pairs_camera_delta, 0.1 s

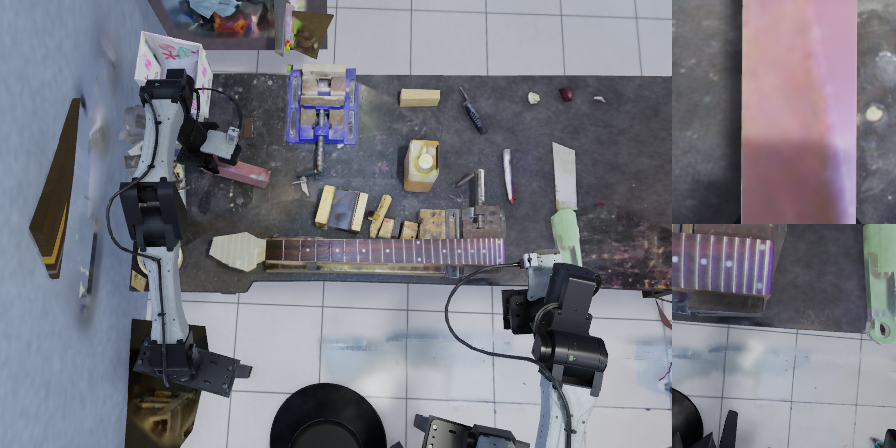R 336 123 1043, 10 -21 97, 99 -9 -12, 72. L -266 -135 1360, 33 45 83, -27 89 -37, 29. Camera 1333, 0 -25 -97

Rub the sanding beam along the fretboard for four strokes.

R: position x=-46 y=-5 z=+21 rotation rx=+1.4 ry=+9.2 rz=-20.5 | L: position x=+48 y=+22 z=-53 rotation rx=-0.3 ry=-1.8 rz=-2.6 grip=-29
